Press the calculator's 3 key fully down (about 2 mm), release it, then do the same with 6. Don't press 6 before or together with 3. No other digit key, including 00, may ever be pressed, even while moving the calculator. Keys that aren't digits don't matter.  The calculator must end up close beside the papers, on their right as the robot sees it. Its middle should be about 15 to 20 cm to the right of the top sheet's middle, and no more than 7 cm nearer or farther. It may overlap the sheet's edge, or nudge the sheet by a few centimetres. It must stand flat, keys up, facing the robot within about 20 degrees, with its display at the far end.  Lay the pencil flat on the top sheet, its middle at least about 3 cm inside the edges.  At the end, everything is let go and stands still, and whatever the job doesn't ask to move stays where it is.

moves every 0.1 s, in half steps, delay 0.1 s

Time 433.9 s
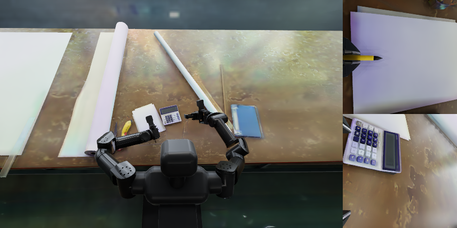C560 R541822435444565551582535545107e604766332 L467836400485591538593500537008e409754334

L478496563
L478498563500500500493
L481498557
L484496539
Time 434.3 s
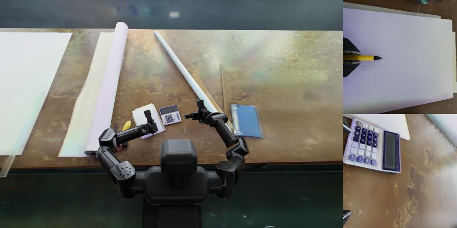C560 R541822435444565551582535545107e604766332 L463836412485591538593500537008e412752337

L488500531
L492506528
L490506527
L491504521
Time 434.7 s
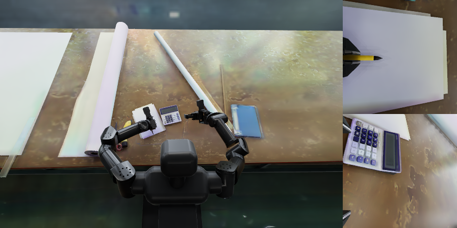C560 R541822435444565551582535545107e604766332 L461837417485591538593499537008e414752339

L495508512
L498512506e506512496
L500514502
L500514500
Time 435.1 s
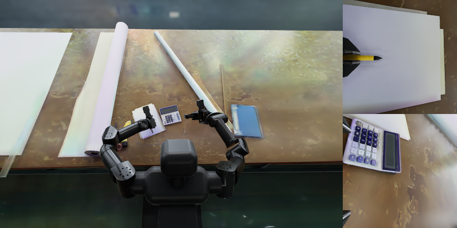C560 R541822435444565551582535545107e604766332 L460839419485591538593500537008e415753340

L500512500
L500512502
L498508500500502500521
L500504500500502500521
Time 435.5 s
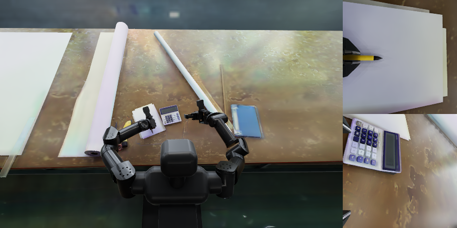C560 R541822435444565551582535545107e604766332 L460840420486591538593499537010e416754340

L498502500500500500518
L498502500500500500505
hold
hold
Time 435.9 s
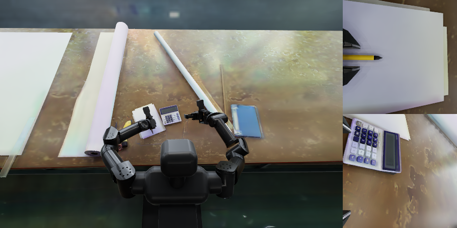C560 R541822435444565551582535545107e604766332 L460841420486591538593499536027e415753339

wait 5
L498474498
L496446498
L486418491516500505540
L475406482529500510540
L472408468529502510540
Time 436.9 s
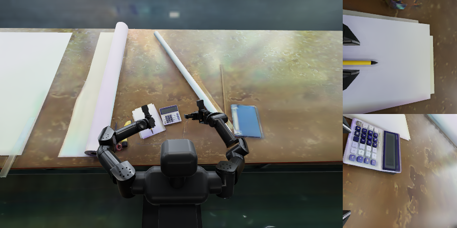C560 R541822435444565551582535545107e604766332 L456826418481586547593500537057e409750336

L472410466527502510540
L485446479516500505539e468498468
L500482492504500500526e493508488
L504500498500500500511
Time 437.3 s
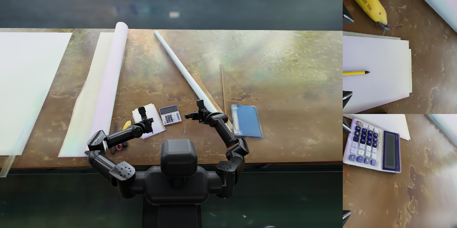C560 R541822435444565551582535545107e604766332 L452815414478579557593500537106e400748329

hold
L504498500
L504498500
hold
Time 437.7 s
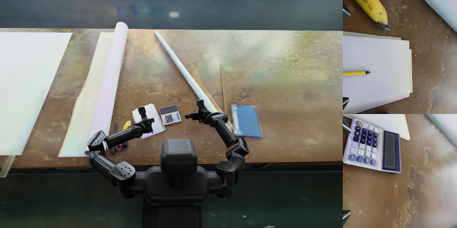C560 R541822435444565551582535545107e604766332 L452815414477579557593500537108e400748329

hold
hold
hold
hold
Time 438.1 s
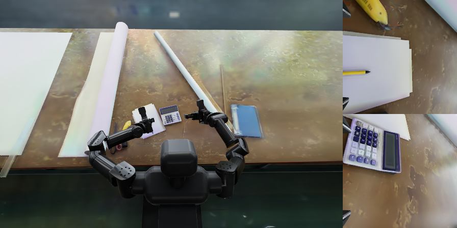C560 R541822435444565551582535545107e604766332 L452815414478579557593500537108e400748329

hold
hold
hold
hold
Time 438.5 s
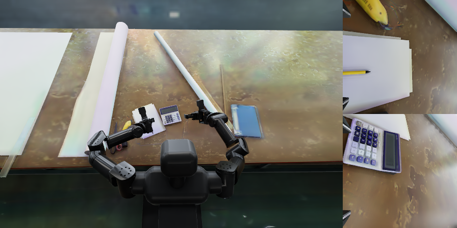C560 R541822435444565551582535545107e604766332 L452815414478579557593500537108e400748329

hold
hold
hold
hold
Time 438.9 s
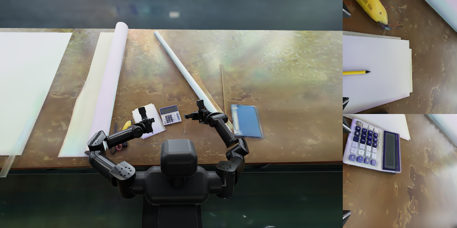C560 R541822435444565551582535545107e604766332 L452815414478579557593500537108e400748329

done
